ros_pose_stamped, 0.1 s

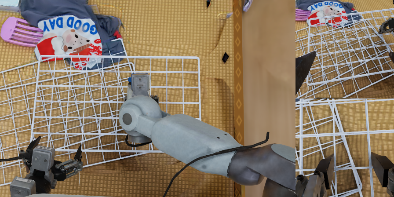R 476 30 51, 44 2 -90, 6 -100 1, 53. L 294 216 235, 80 -10 -59, -13 -99 0, 101. Camera 99 -9 1203, 31 2 -95, 6 -100 0
right_pose: {position: {x: 0.4758, y: 0.0300, z: 0.0510}, orientation: {x: -0.974, y: -0.028, z: -0.225, w: 0.004}}
right_gripper: {position: 0.0525}
left_pose: {position: {x: 0.2944, y: 0.2158, z: 0.2352}, orientation: {x: 0.889, y: -0.058, z: 0.454, w: 0.027}}
left_gripper: {position: 0.1014}

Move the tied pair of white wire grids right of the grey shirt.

right_pose: {position: {x: 0.4775, y: 0.0316, z: 0.0518}, orientation: {x: -0.973, y: -0.027, z: -0.227, w: 0.005}}
right_gripper: {position: 0.0114}
